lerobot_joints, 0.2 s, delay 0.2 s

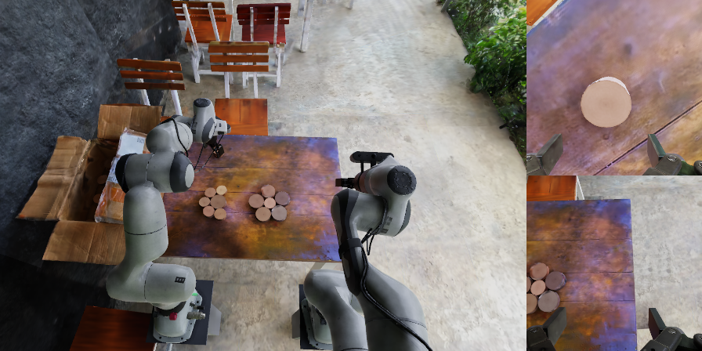R joints -6 -63 -6 -163 -1 126 -9, 350 -345 385, 46 -1 -89, 0 -100 1, 87. L joints 0 41 -6 -94 6 134 28, 686 238 55, -1 1 -100, -59 -80 0, 88. Camera -149 -35 1277, 50 1 -86, 4 -100 1
{"right_j1.pos": -5.8, "right_j2.pos": -62.9, "right_j3.pos": -5.9, "right_j4.pos": -162.6, "right_j5.pos": -1.5, "right_j6.pos": 126.0, "right_j7.pos": -9.2, "right_grip.pos": 100, "left_j1.pos": 0.3, "left_j2.pos": 40.9, "left_j3.pos": -5.8, "left_j4.pos": -93.9, "left_j5.pos": 6.3, "left_j6.pos": 133.6, "left_j7.pos": 27.8, "left_grip.pos": 100}

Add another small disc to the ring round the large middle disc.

{"right_j1.pos": -5.8, "right_j2.pos": -62.9, "right_j3.pos": -5.9, "right_j4.pos": -162.6, "right_j5.pos": -1.5, "right_j6.pos": 126.0, "right_j7.pos": -9.2, "right_grip.pos": 100, "left_j1.pos": 0.5, "left_j2.pos": 40.4, "left_j3.pos": -6.0, "left_j4.pos": -94.0, "left_j5.pos": 6.3, "left_j6.pos": 133.2, "left_j7.pos": 28.4, "left_grip.pos": 100}
